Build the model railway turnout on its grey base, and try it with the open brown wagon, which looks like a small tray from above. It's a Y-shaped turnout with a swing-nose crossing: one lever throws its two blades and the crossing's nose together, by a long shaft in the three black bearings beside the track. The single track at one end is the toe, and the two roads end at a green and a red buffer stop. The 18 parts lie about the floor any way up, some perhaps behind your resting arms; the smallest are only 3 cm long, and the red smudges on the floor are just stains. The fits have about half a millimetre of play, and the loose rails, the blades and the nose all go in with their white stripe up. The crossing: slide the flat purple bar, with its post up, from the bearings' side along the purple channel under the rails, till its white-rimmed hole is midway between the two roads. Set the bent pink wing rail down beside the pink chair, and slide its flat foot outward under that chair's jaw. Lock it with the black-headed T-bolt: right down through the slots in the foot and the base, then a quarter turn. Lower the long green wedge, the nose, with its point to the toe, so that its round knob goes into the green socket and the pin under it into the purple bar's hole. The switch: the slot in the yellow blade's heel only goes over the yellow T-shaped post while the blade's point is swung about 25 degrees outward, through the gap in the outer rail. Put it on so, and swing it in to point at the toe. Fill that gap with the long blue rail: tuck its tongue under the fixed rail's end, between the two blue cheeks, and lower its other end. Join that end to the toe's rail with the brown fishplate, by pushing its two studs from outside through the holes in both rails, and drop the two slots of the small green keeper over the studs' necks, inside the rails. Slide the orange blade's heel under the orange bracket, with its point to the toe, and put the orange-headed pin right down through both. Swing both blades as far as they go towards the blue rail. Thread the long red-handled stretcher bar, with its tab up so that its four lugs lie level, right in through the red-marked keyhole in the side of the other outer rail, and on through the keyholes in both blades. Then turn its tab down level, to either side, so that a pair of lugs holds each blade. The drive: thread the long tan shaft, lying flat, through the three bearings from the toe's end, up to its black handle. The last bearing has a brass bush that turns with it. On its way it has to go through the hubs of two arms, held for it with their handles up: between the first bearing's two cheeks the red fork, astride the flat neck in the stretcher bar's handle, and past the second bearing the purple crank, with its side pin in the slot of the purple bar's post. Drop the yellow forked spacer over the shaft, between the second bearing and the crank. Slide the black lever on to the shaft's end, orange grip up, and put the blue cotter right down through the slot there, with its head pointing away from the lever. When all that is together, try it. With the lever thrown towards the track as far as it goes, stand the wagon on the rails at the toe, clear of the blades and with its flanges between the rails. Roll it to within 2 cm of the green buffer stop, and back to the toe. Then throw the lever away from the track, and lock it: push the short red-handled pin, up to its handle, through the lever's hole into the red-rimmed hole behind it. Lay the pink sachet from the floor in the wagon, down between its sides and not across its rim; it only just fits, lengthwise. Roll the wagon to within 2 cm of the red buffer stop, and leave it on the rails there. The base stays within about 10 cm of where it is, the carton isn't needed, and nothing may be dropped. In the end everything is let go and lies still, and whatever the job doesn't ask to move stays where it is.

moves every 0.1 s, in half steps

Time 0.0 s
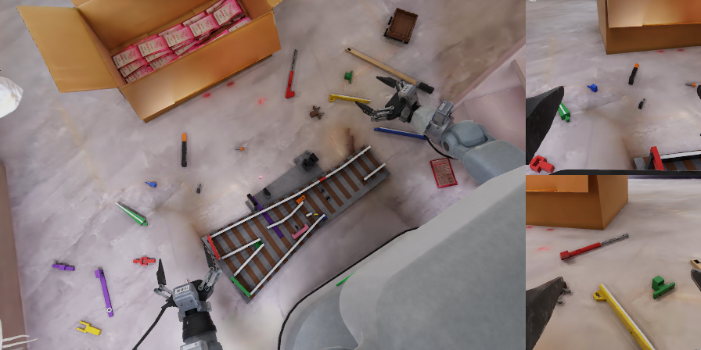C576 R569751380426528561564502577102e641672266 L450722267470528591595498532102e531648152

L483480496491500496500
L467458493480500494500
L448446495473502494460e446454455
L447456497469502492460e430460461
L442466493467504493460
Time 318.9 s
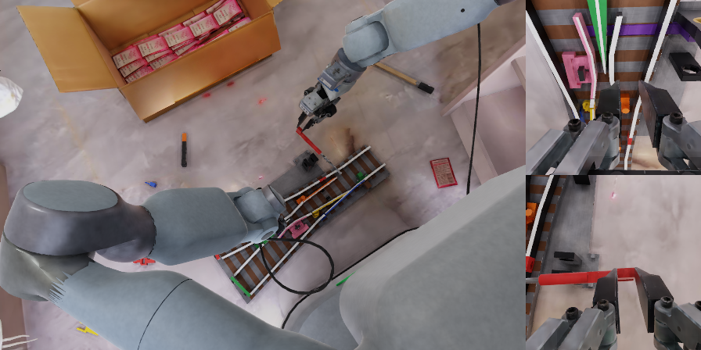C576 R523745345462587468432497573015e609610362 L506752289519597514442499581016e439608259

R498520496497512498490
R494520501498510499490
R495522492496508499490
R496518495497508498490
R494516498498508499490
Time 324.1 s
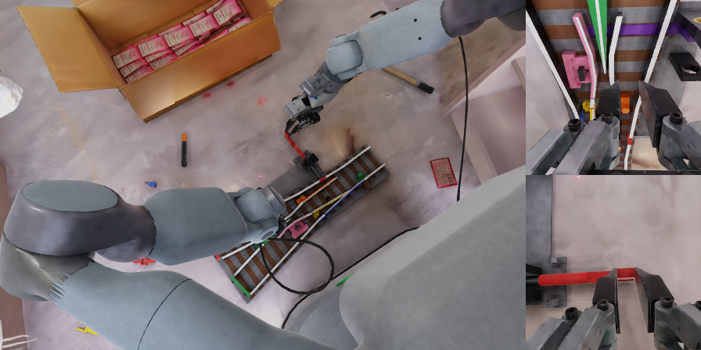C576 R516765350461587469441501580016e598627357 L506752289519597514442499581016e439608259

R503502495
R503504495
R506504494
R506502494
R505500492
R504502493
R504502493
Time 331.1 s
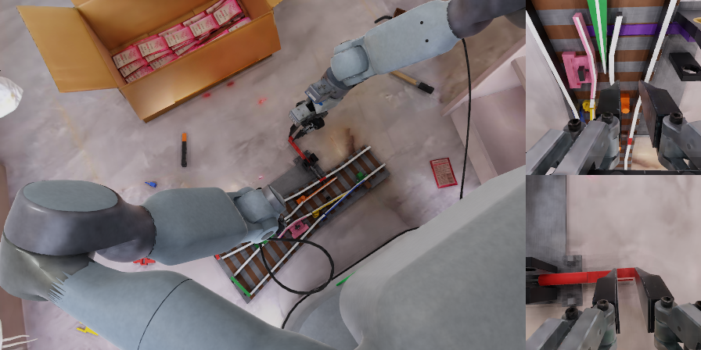C576 R518765346460587469440501580016e600626357 L506752289519597514442499581016e439608259

R509500489
R508500491
R508500491
R507502493
R506502494
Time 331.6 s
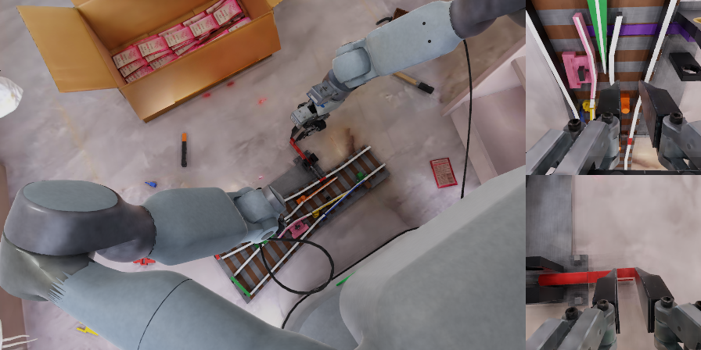C576 R519765345460587469440501580016e601626357 L506752289519597514442499581016e439608259

R505502496
R505500496
R505500496
R504502498
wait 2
R507500493
R511502486
R515502481
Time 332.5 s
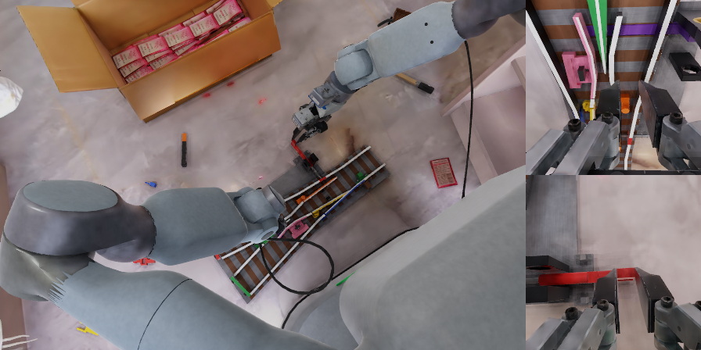C576 R521765343460587469441501580016e602625357 L506752289519597514442499581016e439608259

R515500481
R515500481
R514500483
R514500483
R514500483
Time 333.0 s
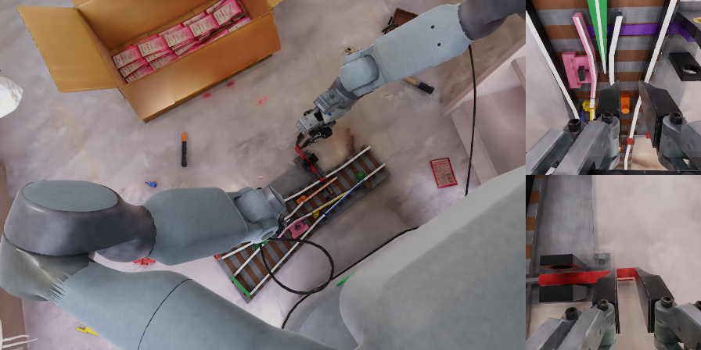C576 R523765339460587469441501580016e605625357 L506752289519597514442499581016e439608259

R515500481
R515500481
R510500488
R505500496
R503500499502502501490
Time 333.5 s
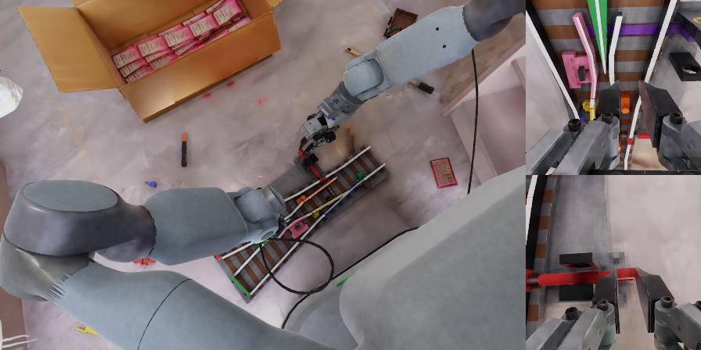C576 R525765337460587469441501580016e606625358 L506752289519597514442499581016e439608259

R504500501500504500490
R504500498502502501490
R502498497503500502490
R502498494502498501490
R502500494500496500490
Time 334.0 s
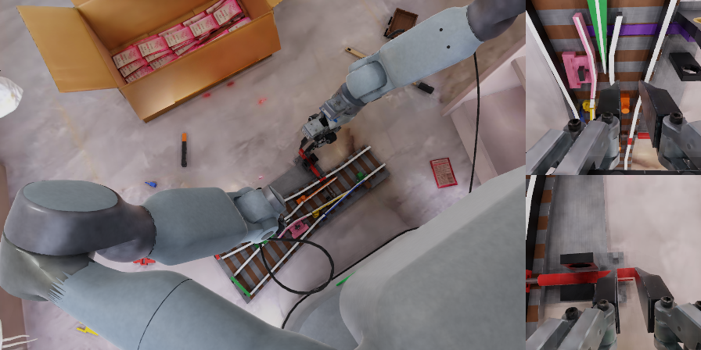C576 R526765336459586471441499581015e608624358 L506752289519597514442499581016e439608259

R501504496498496496490
R501506498496498495490
R501504503497502498490
R503502502
R504500501500502500490
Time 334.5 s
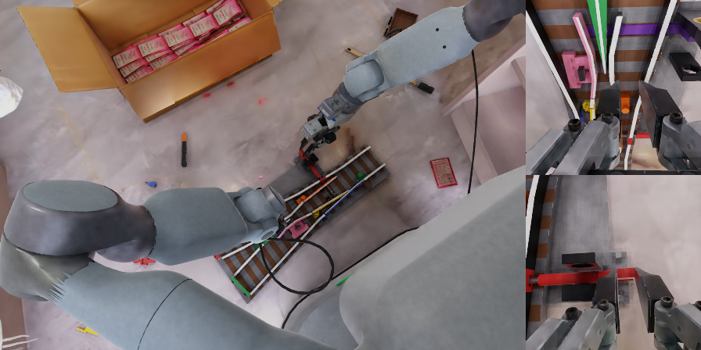C576 R526765336461587469441502580015e607625357 L506752289519597514442499581016e439608259

R506498499502504501490
R504496498503502502490
R503496495503498502490
R502500494
R502502494498496499490
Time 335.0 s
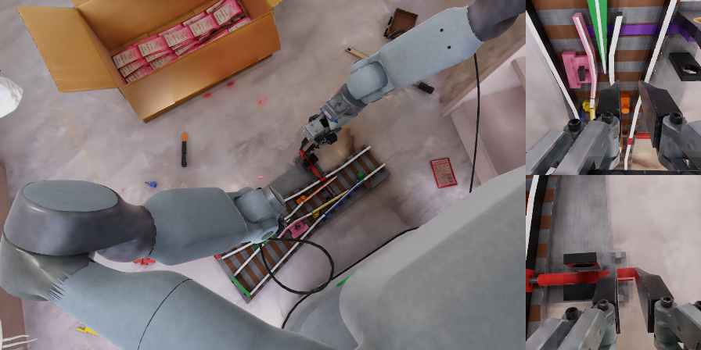C576 R526765336459587471441499581015e608624358 L506752289519597514442499581016e439608259

R503504495498496496490e484498502
R501506498496498495490
R502502501498502499490
R503498502
R504498498
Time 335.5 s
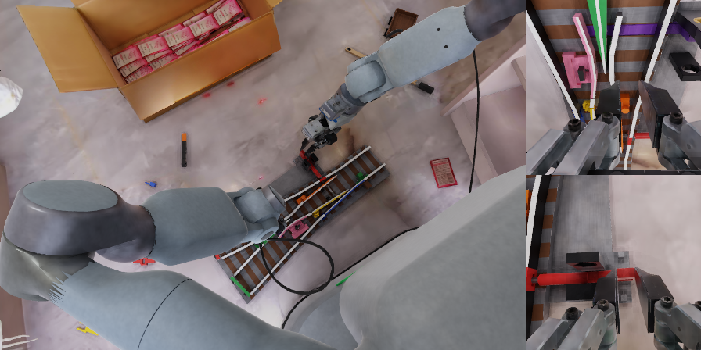C576 R526765335461587469441501580015e607624358 L506752289519597514442499581016e439608259

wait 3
R502500497
R503500495
R506500494
R506500494502500501490
R504500493
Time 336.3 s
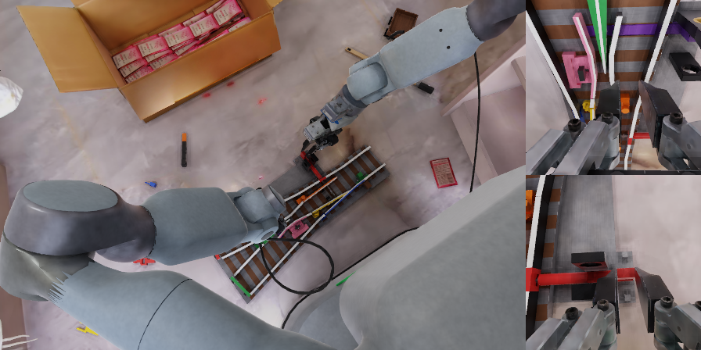C576 R527765334460587470441501580015e607624358 L506752289519597514442499581016e439608259

R505500492
R505500496
R504500498
R502502497
R502502497
R502502497
R502502497
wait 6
R499502497508500488490
R495502497515500477490
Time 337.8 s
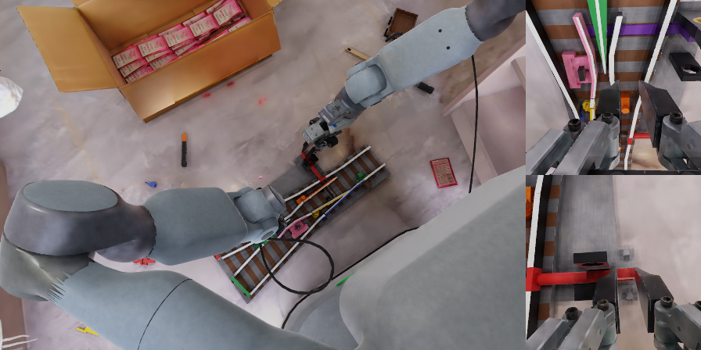C576 R527765334465590474441501581015e605623358 L506752289519597514442499581016e439608259

R493500493519498471490
R492498495521498471490
R492500495521498471490
R492500495520498473490
R492500497520498473490
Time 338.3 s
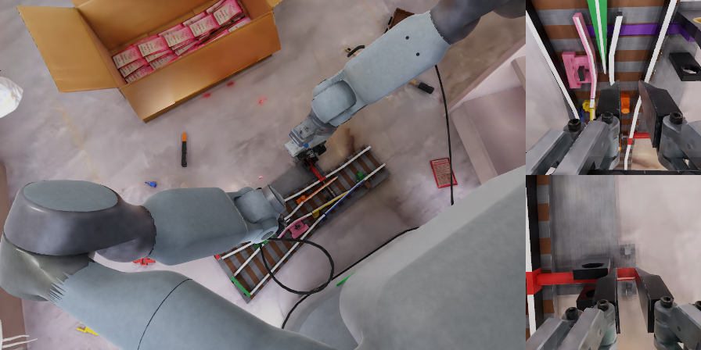C576 R526766333490599492441501580015e588621357 L506752289519597514442499581016e439608259

R492502497521500471490e397488478
R492504497521500471490e387488472
R491504499521498471490
R494502501511500483490
R496500502503496495490
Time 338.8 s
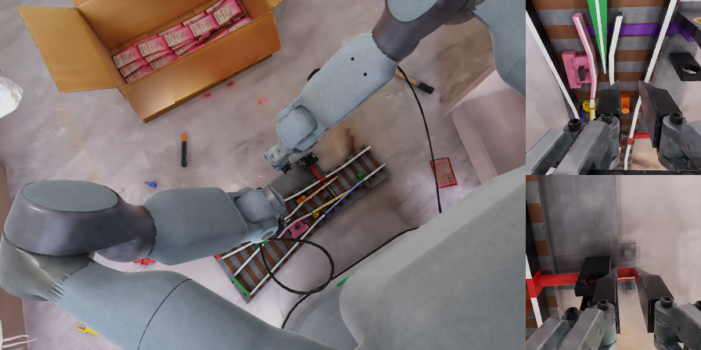C576 R525766332511599506441502580015e563617350 L506752289519597514442499581016e439608259

hold
hold
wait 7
R499500502500500500514
hold
hold
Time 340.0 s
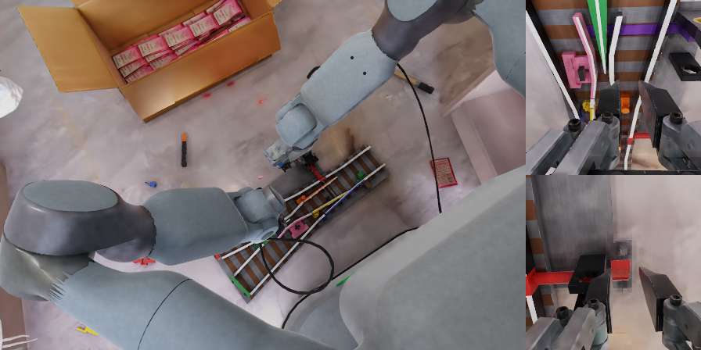C576 R524766333511599507441501580025e563617350 L506752289519597514442499581016e439608259

R502500494500500500494
R501502491498500499492
R500502493497500501494
R498500496
hold
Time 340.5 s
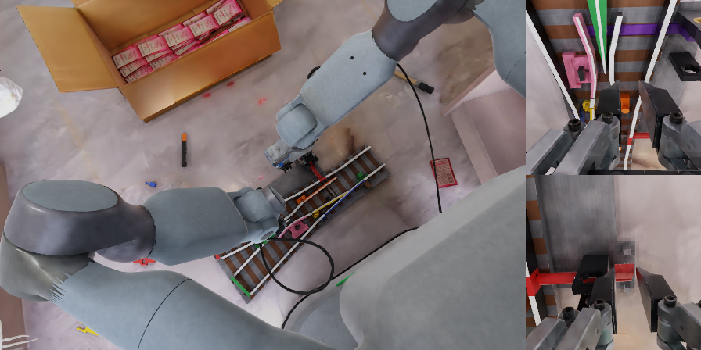C576 R525767333512599506441502581018e563617350 L506752289519597514442499581016e439608259

Re494496498
Re492496497
R495480497
R493460496
R490448493
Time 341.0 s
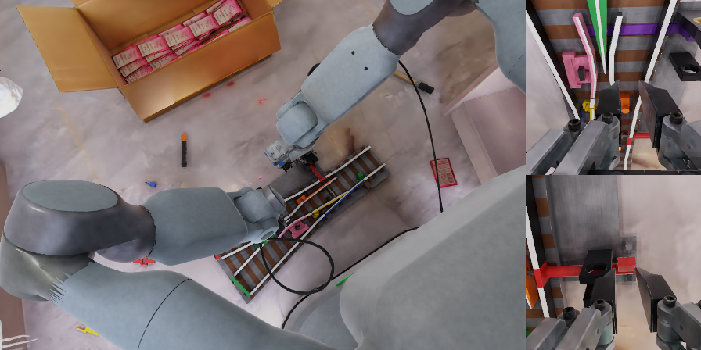C576 R525762332512599505441503581018e562613351 L506752289519597514442499581016e439608259

R488446497e485446505
R487466501e486462500
R490486505
R494498501
R493498500
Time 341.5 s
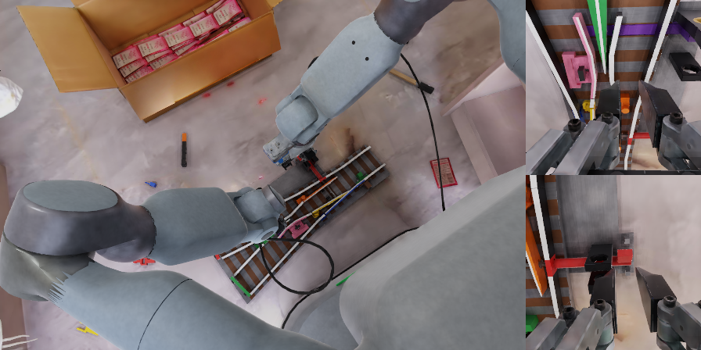C576 R524757332512599505441503581018e561607351 L506752289519597514442499581016e439608259

R493498500
R494498498
R496498499
R496498499
R496498499
R496500499
R496500499
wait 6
R501492503489500510500
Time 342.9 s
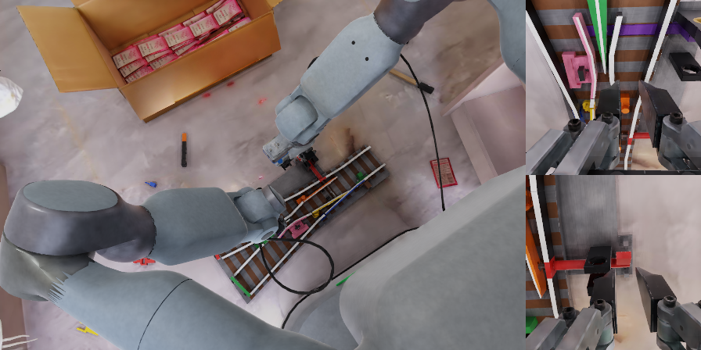C576 R523757331510599504440503580018e562606352 L506752289519597514442499581016e439608259

R503484502475500520500
R517482514473502523481
R522488514475502524481
R522502507484504518490
R519512508494504513500
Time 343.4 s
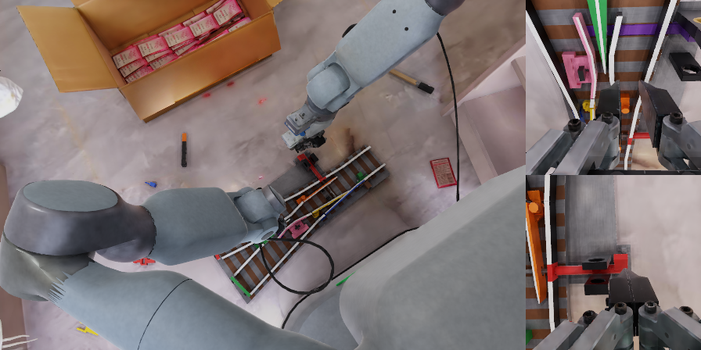C576 R524755334490598486440505580000e578603359 L506752289519597514442499581016e439608259

R513516499498502511500
R514516500497502508500
R513516499497502508500
R512516503499502509500e534520506
R513512506498502506500e533518505
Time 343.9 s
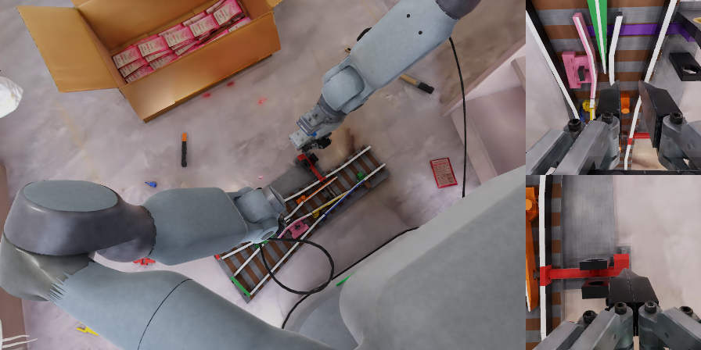C576 R526758334481597484441501581000e584607360 L506752289519597514442499581016e439608259

R507506500
hold
hold
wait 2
R502514501
R500528500
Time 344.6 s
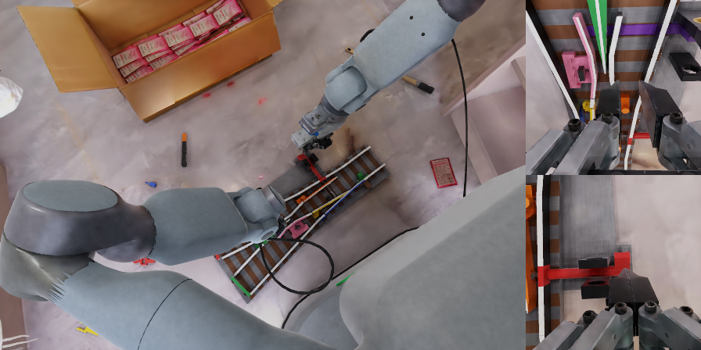C576 R526760334480597484442501581000e586609360 L506752289519597514442499581016e439608259

R499536497
R498536496
R499522497
R501508498
R495504497
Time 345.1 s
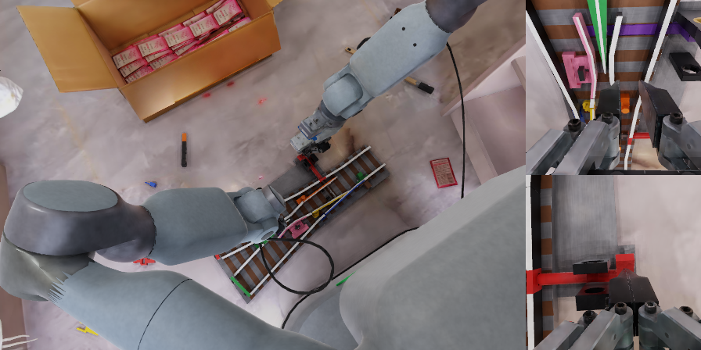C576 R526766334480597484442502581000e584614359 L506752289519597514442499581016e439608259

R492508495
R490508493
R494506494
R495506497
R493506496e507514497
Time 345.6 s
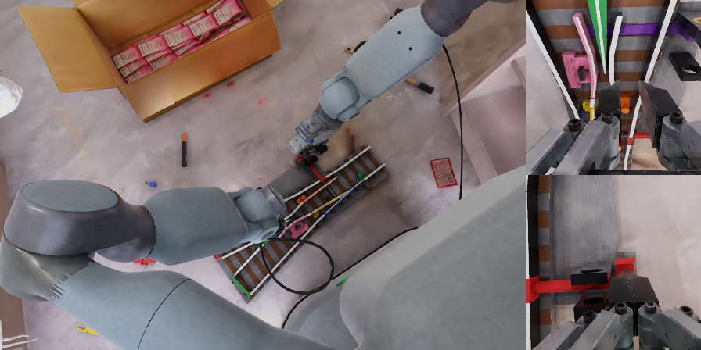C576 R525767333480597484441501581000e583615358 L506752289519597514442499581016e439608259

R493506496e508514498
R496506495
R499508497
R498508499
R497506498
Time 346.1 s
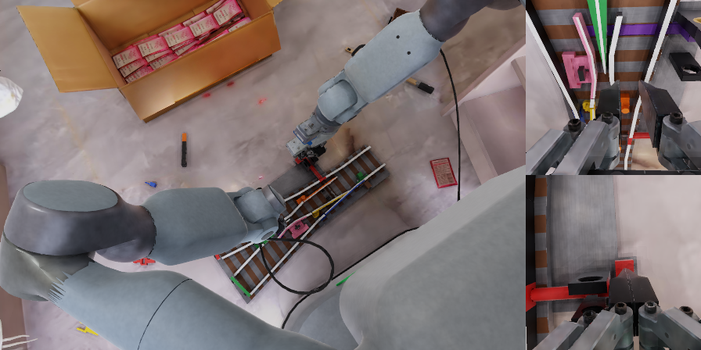C576 R524769332480597484442501581000e584618357 L506752289519597514442499581016e439608259

R497506498
R498506496
R498506496e508512498
R498504496e508512498
R502504497
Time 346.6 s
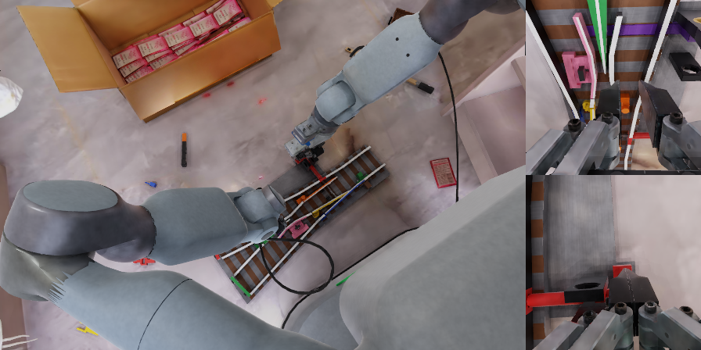C576 R523770332480597484441501581000e584619357 L506752289519597514442499581016e439608259

R504504498
R506504499
R506504499
R506504499
R504498498
R504494498
R506476499
R506460502
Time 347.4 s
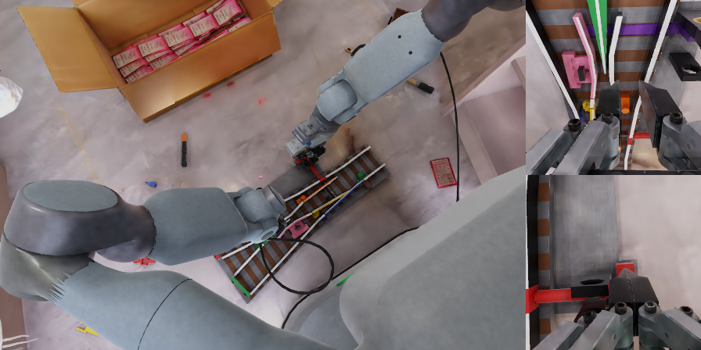C576 R524767332480597484441502581000e585618358 L506752289519597514442499581016e439608259

R504452505
R503452502
R503470499
R502490497
R502500497
